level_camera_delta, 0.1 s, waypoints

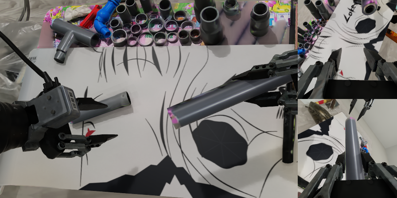R 19 554 222, -87 46 16, -25 -70 67, 34. L -192 562 188, 54 80 26, 33 8 -94, 50. Camera 705, -20 91 36, 98 22 0

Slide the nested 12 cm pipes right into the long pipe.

R500499500500500500466 L473513506500496504501
